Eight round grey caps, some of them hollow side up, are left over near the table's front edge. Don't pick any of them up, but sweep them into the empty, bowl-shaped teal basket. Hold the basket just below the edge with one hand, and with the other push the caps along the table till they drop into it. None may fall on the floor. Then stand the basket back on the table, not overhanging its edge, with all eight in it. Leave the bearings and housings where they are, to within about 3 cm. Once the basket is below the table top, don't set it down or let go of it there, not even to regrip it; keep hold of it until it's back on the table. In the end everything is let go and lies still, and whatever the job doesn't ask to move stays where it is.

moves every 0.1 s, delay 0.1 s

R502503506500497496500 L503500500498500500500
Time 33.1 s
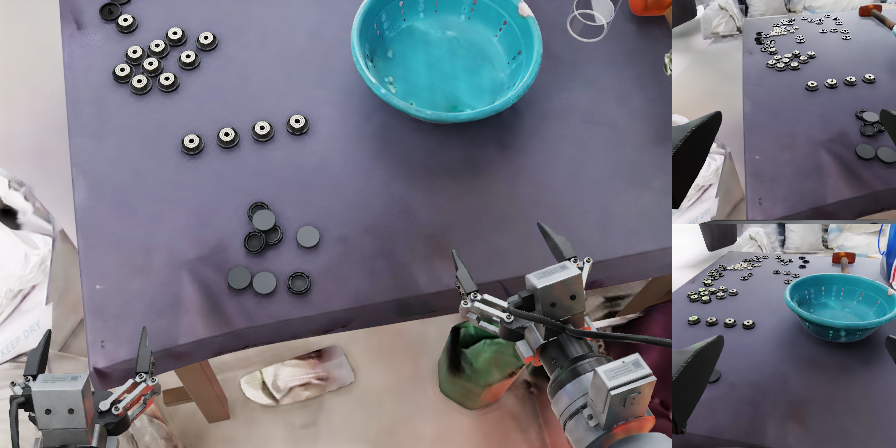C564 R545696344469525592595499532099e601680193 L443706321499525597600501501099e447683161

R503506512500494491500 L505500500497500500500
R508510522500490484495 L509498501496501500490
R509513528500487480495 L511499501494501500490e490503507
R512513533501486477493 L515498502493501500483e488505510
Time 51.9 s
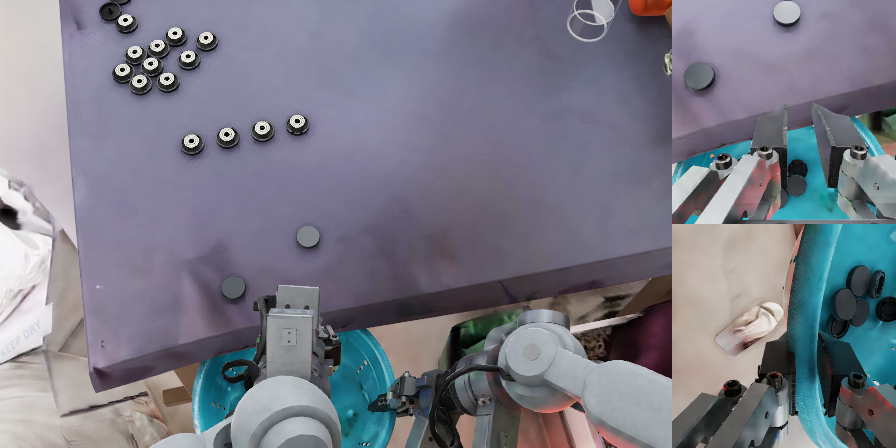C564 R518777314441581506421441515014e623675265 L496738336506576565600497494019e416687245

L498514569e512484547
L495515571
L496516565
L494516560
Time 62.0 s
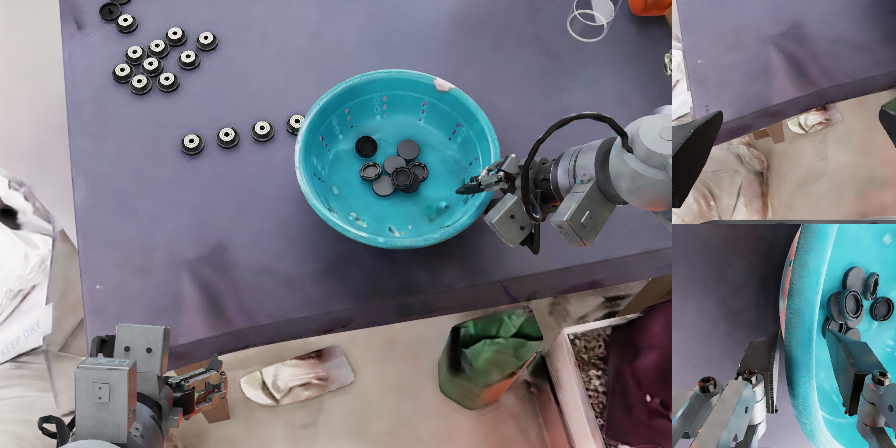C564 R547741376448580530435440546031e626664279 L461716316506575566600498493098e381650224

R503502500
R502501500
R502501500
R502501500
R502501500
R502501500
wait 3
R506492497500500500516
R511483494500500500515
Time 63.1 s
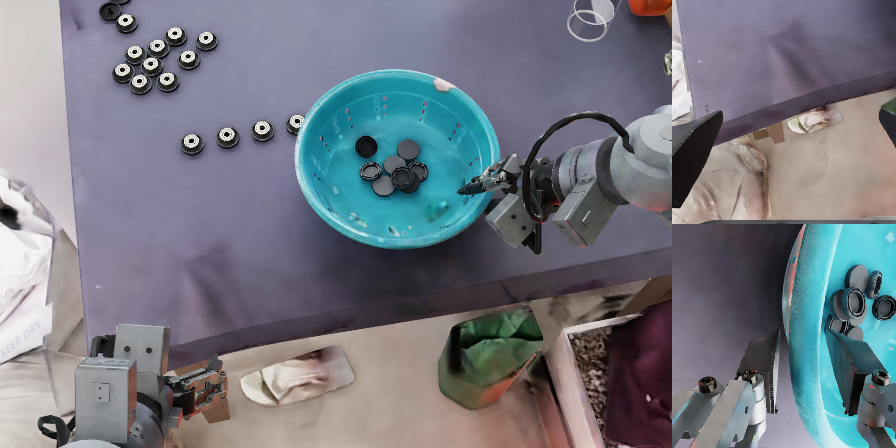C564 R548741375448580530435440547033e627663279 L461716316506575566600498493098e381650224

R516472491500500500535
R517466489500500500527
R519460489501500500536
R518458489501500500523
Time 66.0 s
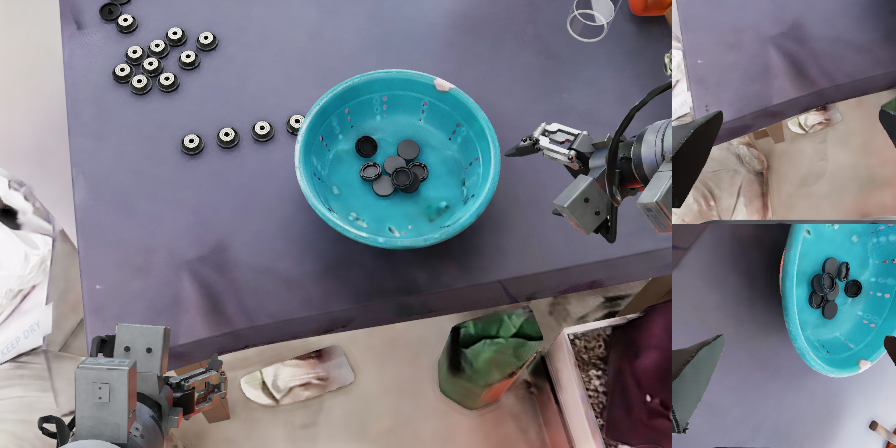C564 R561716368449580531435440547098e641647271 L461716316506575566600498493098e381650224

done
